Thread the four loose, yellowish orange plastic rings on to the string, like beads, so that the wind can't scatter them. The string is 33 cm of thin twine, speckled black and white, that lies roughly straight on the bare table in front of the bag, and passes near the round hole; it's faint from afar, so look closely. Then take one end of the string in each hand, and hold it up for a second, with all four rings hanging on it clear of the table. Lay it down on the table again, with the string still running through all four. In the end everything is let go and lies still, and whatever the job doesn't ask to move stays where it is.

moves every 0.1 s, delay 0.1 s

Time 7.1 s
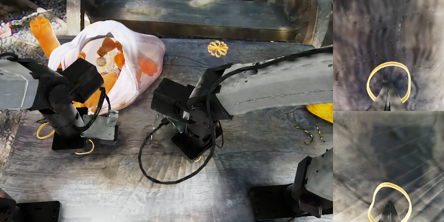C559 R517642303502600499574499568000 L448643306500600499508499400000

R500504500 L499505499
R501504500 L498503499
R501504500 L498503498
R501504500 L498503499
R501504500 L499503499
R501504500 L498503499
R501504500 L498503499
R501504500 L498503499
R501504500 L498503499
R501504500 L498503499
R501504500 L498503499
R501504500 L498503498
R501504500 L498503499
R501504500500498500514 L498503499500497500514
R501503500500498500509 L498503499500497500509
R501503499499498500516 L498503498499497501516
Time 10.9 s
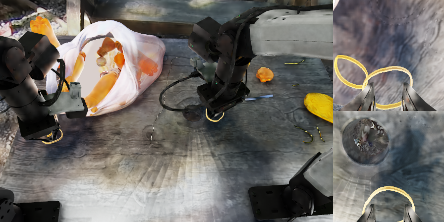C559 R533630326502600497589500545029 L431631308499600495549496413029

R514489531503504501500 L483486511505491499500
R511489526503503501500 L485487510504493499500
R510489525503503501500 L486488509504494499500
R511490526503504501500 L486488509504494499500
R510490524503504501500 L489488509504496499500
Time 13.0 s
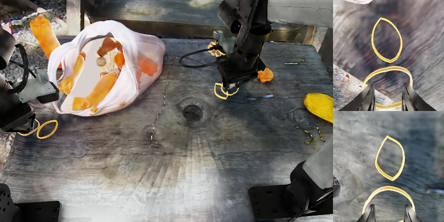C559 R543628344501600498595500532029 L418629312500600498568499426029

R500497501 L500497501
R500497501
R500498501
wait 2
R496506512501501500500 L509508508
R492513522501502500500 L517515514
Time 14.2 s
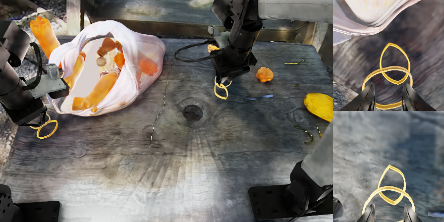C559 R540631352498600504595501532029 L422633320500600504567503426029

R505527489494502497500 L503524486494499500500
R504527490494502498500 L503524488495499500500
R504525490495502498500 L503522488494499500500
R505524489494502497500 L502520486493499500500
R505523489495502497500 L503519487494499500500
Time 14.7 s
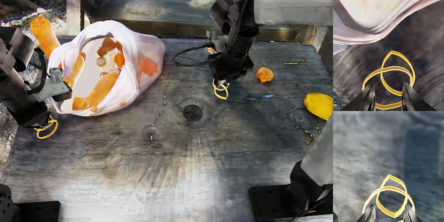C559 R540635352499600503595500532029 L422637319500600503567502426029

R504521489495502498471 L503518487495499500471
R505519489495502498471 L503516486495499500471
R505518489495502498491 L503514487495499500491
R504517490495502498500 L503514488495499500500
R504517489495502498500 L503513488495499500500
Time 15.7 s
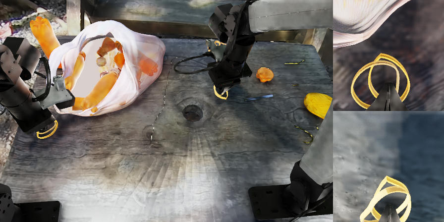C559 R541641350500600499595500530000 L422642317500600500568500426000

R501507498 L500507498
R501506498 L500505497
R501504497 L500503497
R501503498 L500503497
R501503498 L500503498
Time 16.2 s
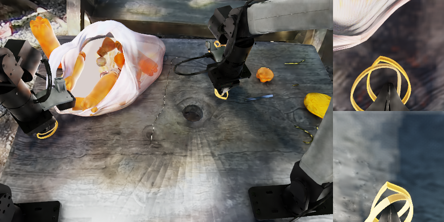C559 R541642350500600499595500530000 L422643317500600500568500427000

R501503498 L500503498
R501503498 L500503498
R501503498 L500503497
R501503498 L500503498
R501503498 L500503498
R501503498 L501503497
R501503498 L500503498
R501503498 L500503498
R501503498 L500503498
R501502498499500499514 L500503497498500500514
R501502498499500499509 L500503497498500500509
R501502498500500499511 L501503497498500499511
R503502498500500498505 L501503497498500499505
R503502498500500498510 L501503497498500499510
R504502499500500498507 L502503496498500499507
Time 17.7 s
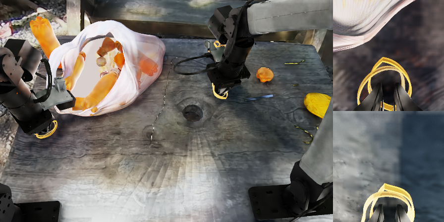C559 R540642350498600498595502530017 L422643317499600500568501427018

R504502499500500497500 L502503496
R505502499500499497500 L502503496
R505502499500499497500 L502503496
R505502499500500497500 L502503496
R505502499500500497506 L502503496498500499505
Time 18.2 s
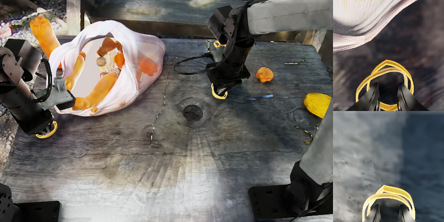C559 R540642350498600498595503530020 L422643317499600500568501427020

R505502499500500497506 L502503496498500499505
R505502499500500497500 L502503496
R505502499500499497500 L502503496
R505502499500499497500 L502503496
R505502499500499497500 L502503496
R505502499500499497500 L502503496
R505502499500499497500 L502503496
R505502499500499497500 L502503496
R505502499500499497500 L502503496
R505502499500499497500 L502503496
R505502499500499497500 L502503496
R505502499500499497500 L502503496
R505502499500499497500 L502503496
R505502499500499497500 L502503496
R505502499500499497500 L502503496
R505502499500499497500 L502503496
R505502499500499497500 L502503496
R505502499500499497500 L502503496
R504498501500499497500 L502498496
R503493503500499497500 L502493497
R502485506500507497500 L503484497
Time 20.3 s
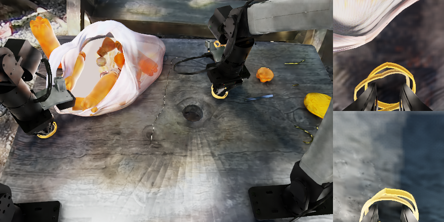C559 R540642350498600498596503529024 L422643316499600499568500427025

R500476511501515497500 L503474499
R495470519503521498500 L507466500504500499500
R490465529506524500500 L511460503509500499500
R487467532507525501500 L520461499510500499500
R486471529507524500500 L526465494509499499500
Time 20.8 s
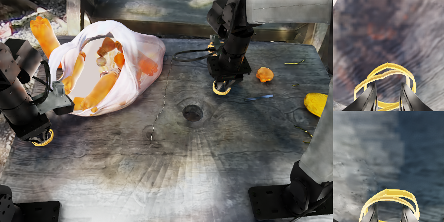C559 R540637351501600493599500510024 L424637308499600491567494426025

R487475524506520500500 L523472497509498499500
R486476523506519500500 L526475497508496498500
R484476525506520501500 L531478494507496499500
R484478523506517501500 L529480496507496498500
R482478523506517501500 L532481499508494498500
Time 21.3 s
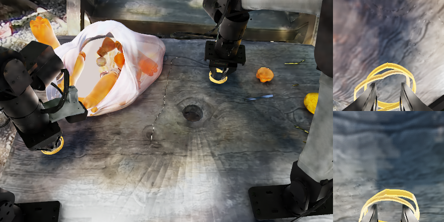C559 R537633358501600494599498483024 L435631301498600493564496423025

R480478522505518500500 L537481499507494497500
R480479521506515501500 L533482501507495497500
R479480521506516501500 L535484503506491497500
R479480520505518500500 L539486503505488498500
R479481519506516501500 L536487504505489498500
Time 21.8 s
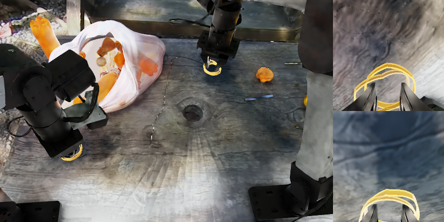C559 R533631363501600494592497462024 L447629297498600495565498424025

R478482519506517501500 L538488506505484498500
R477482519505518501500 L543488508505481497500
R479482519506516501500 L540488510505482497500
R478483518506517501500 L542489513506480496500
R476483517505518501500 L545489514506478496500
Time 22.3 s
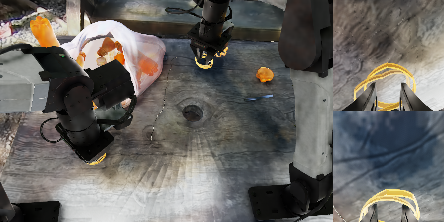C559 R527631369501600494581496442024 L461629296495600495576500435025

R478483516505516501500 L541490514506481496500
R477484515505516501500 L541490516505479496500
R478484515505516501500 L541489517505480496500
R477484515506516501500 L541490517505481496500
R482484511505511501500 L530490514505486496500
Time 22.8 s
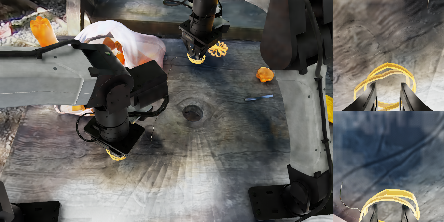C559 R521631374501600495565495425024 L476630299495600496589503455025

R483484509505509501500 L526489514505488495500
R484483509505508501500 L525489514505489495500
R484484508505507501500 L526489514505491495500
R485485507505506501500 L524489513504492496500
R486485506505505501500 L521489513504493496500
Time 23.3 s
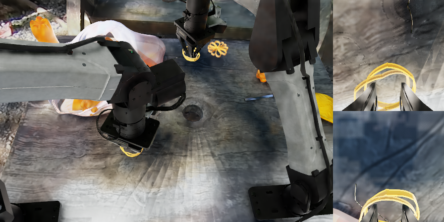C559 R518631376501600495557495418024 L481630301495600496594503466025

R487484506505504501500 L520489512504494496500
R487484506505503501500 L518489511504495496500
R487484506505503501500 L518489510504495496500
R487485505505503501500 L517489510504495497500
R489485504505501501500 L514489509504497497500
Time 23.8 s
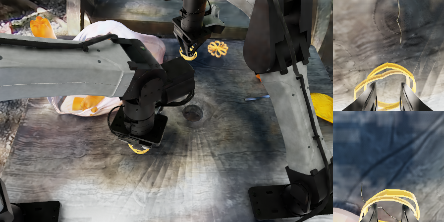C559 R516631377501600495551495414024 L486631303496600497596503473025

R490484504505500501500 L512489509504498497500
R491484504505499501500 L510488508504499496500
R492484504505499501500 L510488508504499496500
R492484503504498501500 L509488508504500497500
R492484503504498501500 L508488508504500497500
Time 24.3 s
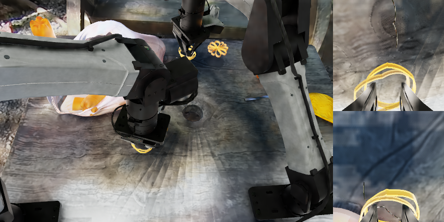C559 R515630377501600495549496413024 L487630303497600497597502475025

R493487503504498501500 L507490506503500497500
R496493501 L503494504
R500495501 L502496502
R501495502 L501496502
R501495502 L500497501
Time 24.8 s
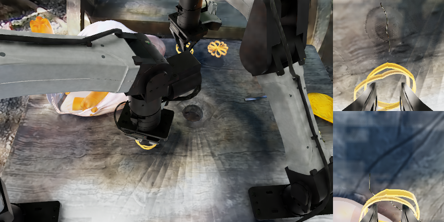C559 R513628378500600498550498414024 L489629305499600499597500475025

R500496501 L500497501
R501498500 L499498501
R501498500 L499498501
R500498500
R501498500
R500498500
R500498500
R500498500
R500498500
hold
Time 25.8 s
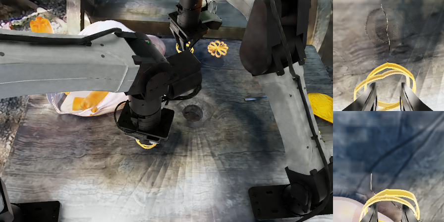C559 R513628378500600498550499414024 L489628305500600500597500475025

hold
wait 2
R493509507500504500500 L501511510
R487518513500507500500 L502520518
R483528517500509500500 L502526522
R488537509497508498500 L500527519499501503500
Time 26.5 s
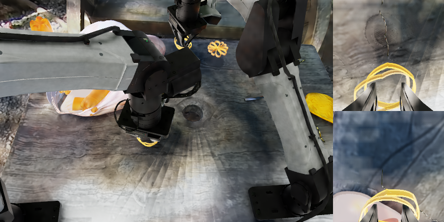C559 R511625381498600502548503412024 L490629307501600501597499476025

R492540502496505498500 L499529511498502503500
R496533499497503498500 L501527506
R498530497497502498500 L499528503
R500523495497501498500 L494530500497501504500
R499515497 L491529498496501505500
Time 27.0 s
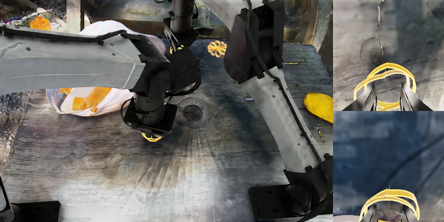C559 R509638383500600499543499410024 L492634311503600503597497475025

R498510497 L490529497496500505500
R498508498 L490529497496500505500
R498508497 L490529497496500505500
R498506498 L490529496496500505500
R498505498 L489528496496500505500
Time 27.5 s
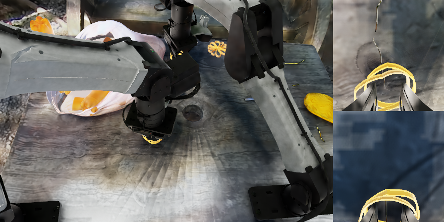C559 R510642382501600498543498410024 L493637312503600502597497475025

R498504498500501500496 L489525496496500505496
R498504498 L489522496496500505500
R498504498 L490521497497500505500
R498504498 L490521497497500504500
R498504498 L491517497497501504500
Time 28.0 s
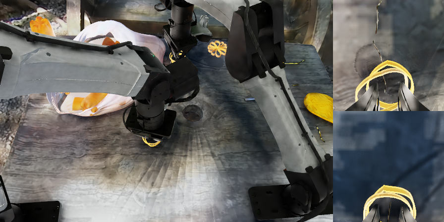C559 R510642383500600498543498410021 L492641311502600501597499475022

R498504498 L495509499498501502500
R498504498 L499503500
R498503498 L499502500
R498503498 L499502500
R498503498 L500502500
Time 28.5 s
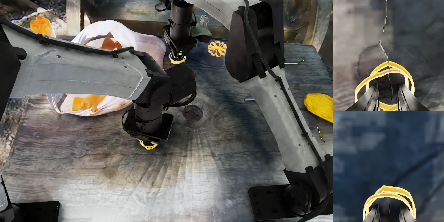C559 R510643383501600498542498409021 L490643311499600500597500474022

R499503498 L499502500
R499503498499499500492 L499502500500500501491
R499503498499499500492 L499502500500500501491
R499502498 L499502500
R501502498 L498502499
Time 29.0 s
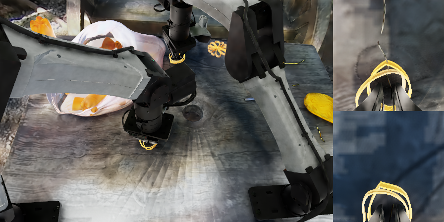C559 R509643382501600499543499410014 L490643311500600500597500474013

R502502499 L498502499
R502502499 L499502500
R502502499 L499502500
R502502500 L499502500
R501502500 L499502500
R501502501 L499502500
R501502501
R501502501 L499501500
R501502500 L499501500
hold
hold
R500502499
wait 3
R500499500 L499500500
R499497499 L499498500
R496497498 L500498502
R494497497 L501498504
R495497499 L501498504
R495500499 L501500504
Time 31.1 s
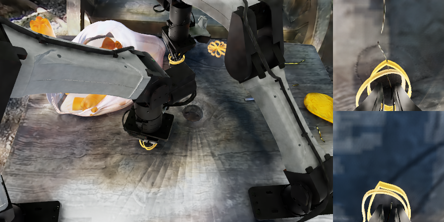C559 R509643382500600498543498410014 L490643311500600499597500474013

R495502499 L501502504
R495502499 L501502504
R496502497 L500502503
R496502498 L500502503
R496502497 L500502503
R496502497 L500502503
R496502497 L500502503
R496502497 L500502503
R496502497 L500502503
R497502497 L500502503
R498502498 L500502503
R498502498 L500502503
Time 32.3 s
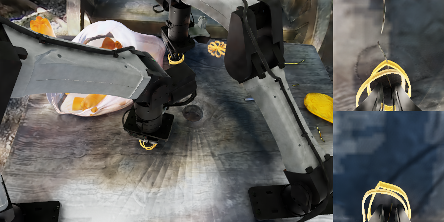C559 R508643382501600499542499409013 L490643311500600499597500474013

R498502498 L500502503
R498501498 L500502503
R498501498 L500502503
R498502498 L500502503
R498501498 L500502503
R498501498 L500502503
R498502498 L500502503
R498502498 L500502503
R499501499500500500504 L500502503
R500501500 L500502503
R501501500500500500508 L500502503
R501501500500500500506 L500502503
R501501500499500500506 L500502503
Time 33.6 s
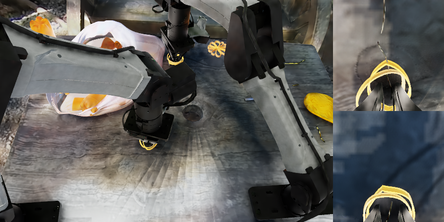C559 R508643381501600499542499409020 L490643311500600499597500474013

L500502503
R504500503 L500502503
R506499505 L500502503
R508499506 L500500503
R511499507 L500498503
R510499507 L500498503
R510497505 L501497504
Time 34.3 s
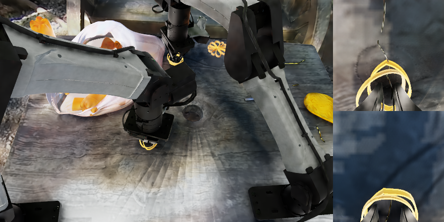C559 R508643381501600499543499410023 L490643311500600499597500474013

R510495505 L501495504
R508492506 L502494505
R507489506 L502494505
R505489506 L502494504
R504489508 L502494504
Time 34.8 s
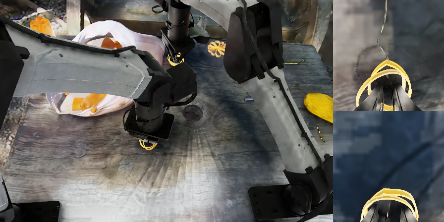C559 R508642380501600497543497410023 L490643311499600499597501474013

R504490509503501502500 L502494504
R505490509503501502500 L503494504
R506490508 L504494504
R506490507 L505494503
R506490507 L505494502
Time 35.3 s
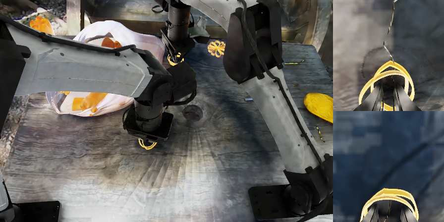C559 R508642380501600496543496410023 L489643312497600500597503475013

R505490506 L504495500
R503490505 L503496500
R500491503 L503496499
R499491503 L503496500
R499491502 L502497499
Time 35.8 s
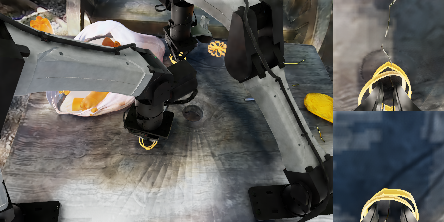C559 R510642381501600496543496410023 L490643312498600500597502475013

R499491502 L502497499
R499492502 L502497499
R499497501 L502498499
L501498499
L501498500
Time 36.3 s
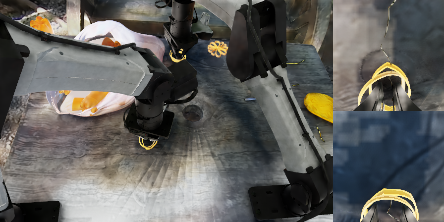C559 R510640382500600498543499410023 L490643312498600500597502475013

L501498500
R500502500 L501498500
L501498500
L501498500
L501498500
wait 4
R497503499500505499500 L500501499
R494503498500510499500 L500502498
R495504498500511499500 L500502498
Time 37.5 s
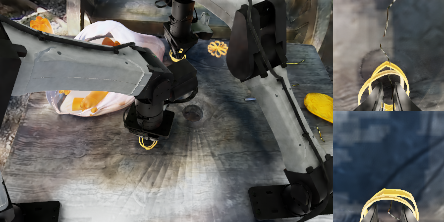C559 R509639383499600499541500409024 L490642312499600500597501475013

R496510497499509499500 L499503498
R497515495498505498500 L498505499
R497515494497502498500 L498505499
R498517493497501498500 L498507499
R499520493497501498500 L498509498
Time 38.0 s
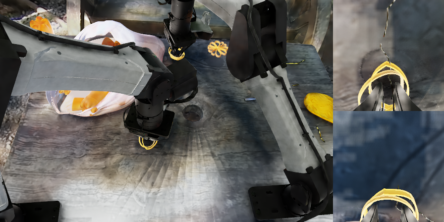C559 R508638384498600501533502406024 L490642312499600500597501475013

R500520492496500497496 L498509498
R501516490496500497500 L496509497
R500513491496500497500 L495509497
R500514490496500497500 L495509497
R500513491497500497500 L495509497
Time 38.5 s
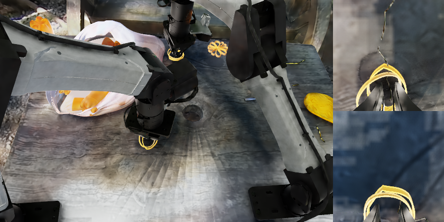C559 R508640384498600502533502406020 L491642313500600501597501475013

R500513491496500497500 L495509497
R500511493497500498500 L494509496
R500508496 L495507496
R502508497 L497505497
R502507498 L498504498
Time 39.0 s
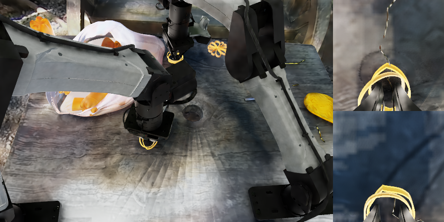C559 R508642382499600500533500406020 L490643312499600501597501475013

R501505499 L498504499
R501503500499500499491 L499503500
R500502500499500500491 L500503500
L500503499
L500503500
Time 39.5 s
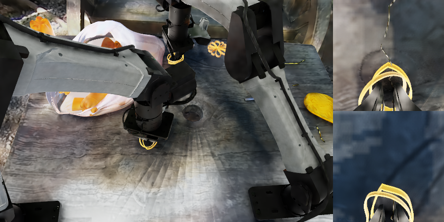C559 R508643382500600499533499406012 L490643312499600500597501475013

L499503500
L499503500
L500503499
L500503499
L499503500
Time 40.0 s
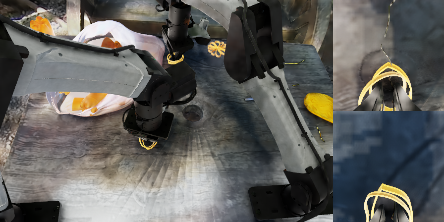C559 R508643382500600499533499406012 L490643312499600500597501475013

L499502500
L499502500
L500502499
L500502499
L499502500
L499502500
L499502500
L500502500
L500502500
L500502500
R501501500500500500488 L500502500499500500487
R501501500500500500488 L499502500499500500487
R501501499 L498502499
R502501498 L498502499
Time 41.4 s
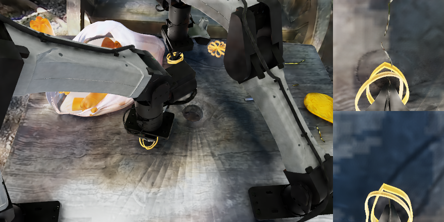C559 R508643382500600499533499406000 L491643312500600500597500475000

R501501499 L498502499
R501501498 L498502499
R499498499 L500499500
R497496499 L501496502
R495491501 L502492503
R494487502 L504488504
R494480502 L505483506501502499500
R494474502504500502500 L506479507501504498500
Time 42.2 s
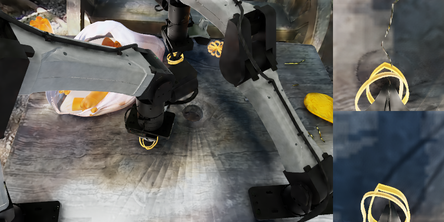C559 R508643381502600495533495406000 L490643312498600498597502475000

R496466500505496502500 L507473509502507497500
R499460497506492503500 L509468511503510496500
R501451493507487503500 L509466511503512496500
R503440490508483504500 L509464512503514495500
R501438494509484505500 L508467512503512495500
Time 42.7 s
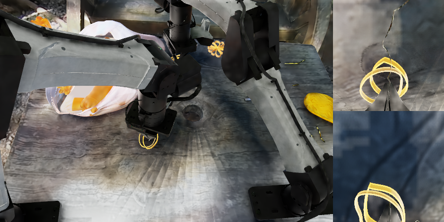C559 R511639376505599490539489409000 L491638312495600496594503466000

R499446498509486505500 L507470511504510495500
R499457499508488504500 L506473510504508495500
R499464498507490503500 L506474509504506495500
R499464498507491504500 L506474509504505495500
R498461500508492504500 L506474509504505495500
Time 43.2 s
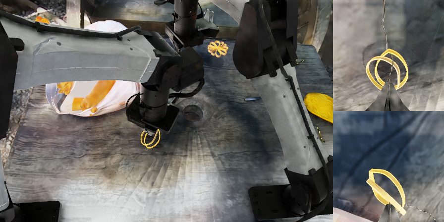C559 R513632373504599491549490413000 L491636313495600496591503458000

R497459501509493505500 L506474510504505494500
R497460501509493504500 L506474509504505494500
R497463501508495504500 L505475509504504495500
R496466503508496504500 L505475509504503495500
R496469503508497504500 L506476509504502494500
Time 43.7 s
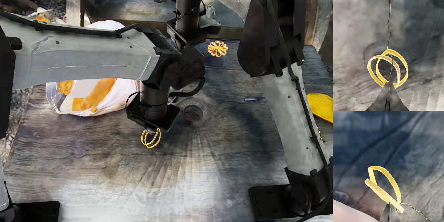C559 R513629372504600491554491416000 L491634313495600496589503455000

R496469503508497504500 L506477509504501494500
R496468503508497504500 L505477508504501495500
R495467505508497504500 L504479507504501495500
R495470504508498504500 L504483505503501496500
R496478504506498503500 L502488503502501497500
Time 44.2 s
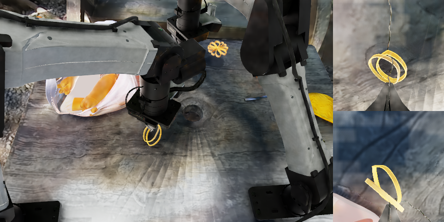C559 R513626372502600494555493417000 L492631314498600498589501454000

R498487503504499501500 L501495501
R499496502
R500500502
R500500502
R501502502
